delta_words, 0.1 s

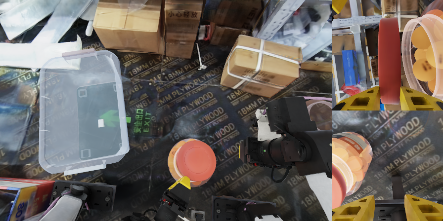R 242 523 17, 0 100 1, 99 0 -11, 30. L 55 583 -61, 52 15 84, -12 99 -11, 20. Camera 844, 0 96 27, 100 0 0

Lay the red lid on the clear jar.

R right 0 open 1 L left 4 up 5 near 1 tipnear 1 tipright 2 close 20
